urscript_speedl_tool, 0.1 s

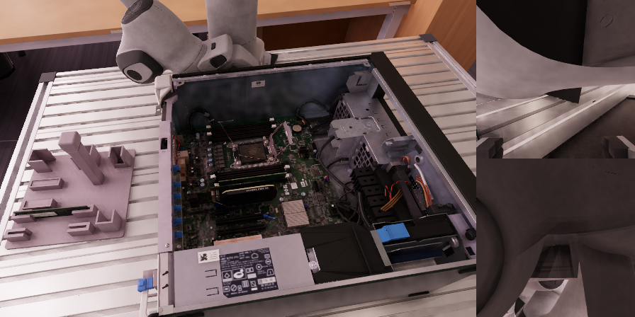R -10 488 526, 62 78 -1, 78 -62 1, 77. Camera 510, -1 81 59, 100 1 0

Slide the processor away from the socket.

speedl(in_tool([-0.003, -0.018, -0.015, 0.03, -0.01, 0.01]), a=5)
rq_move(0)
